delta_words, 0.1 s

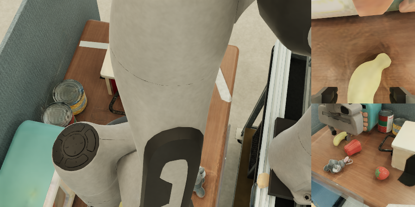R -76 771 167, 11 99 -5, 29 1 96, 62. Camera 796, 0 89 45, 100 0 0

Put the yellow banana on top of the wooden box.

R left 2 down 4 away 1 tipaway 1 open 2
